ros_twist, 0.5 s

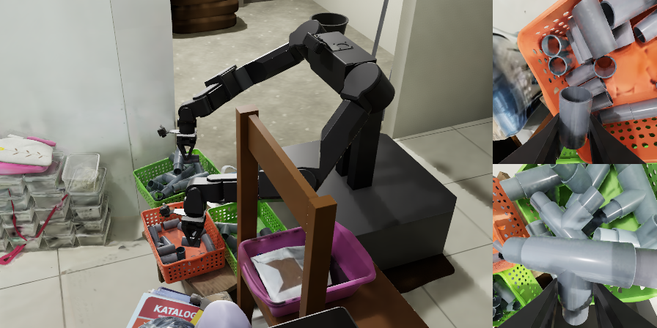R 502 -168 166, 12 23 -96, -32 -91 -26, 36. L 591 237 125, 17 20 -97, -37 -90 -25, 29. Camera 859 1489 1279, -28 -78 -56, -94 34 0

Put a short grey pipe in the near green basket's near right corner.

right_twist: {linear: {x: 0.000, y: -0.002, z: -0.046}, angular: {x: -0.01, y: 0.00, z: 0.00}}
right_gripper: {position: 0.001}
left_twist: {linear: {x: -0.226, y: -0.058, z: 0.082}, angular: {x: -0.95, y: 0.25, z: 0.55}}
left_gripper: {position: 0.000}
